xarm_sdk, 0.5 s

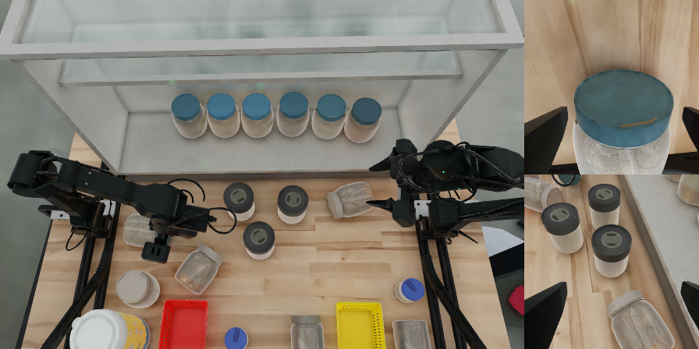R 33 -249 256, 14 77 -62, 98 -18 0, 79. L -22 268 74, 3 25 -97, -99 15 1, 79. Camera -300 -21 1051, 41 3 -91, 1 -100 -2
right.set_servo_cartesian([32.6, -248.8, 256.0, 179.8, -51.7, 79.9])
right.set_gripper_position(841)
left.set_servo_cartesian([-22.2, 268.5, 74.4, 179.4, 14.4, -98.7])
left.set_gripper_position(847)

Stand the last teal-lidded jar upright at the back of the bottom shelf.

right.set_gripper_position(850)
left.set_servo_cartesian([-21.7, 274.4, 45.6, 179.5, 14.5, -98.7])
left.set_gripper_position(850)
